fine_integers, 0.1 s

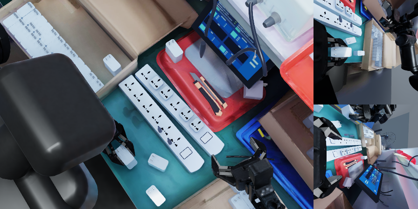R 389 -153 168, 17 91 -38, 98 -19 0, 107. L 145 -11 112, 10 -78 -62, -99 -10 -2, 31. Camera 128 -190 1200, 15 22 -96, 82 -57 0
38876,-15309,16777,-16533,-13613,-11103,10660,14451,-1111,11209,17825,-16219,8828,3073

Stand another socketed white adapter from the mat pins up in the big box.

38883,-15315,16784,-16564,-13605,-11108,10660,16339,-146,13849,17126,-15274,10131,1924
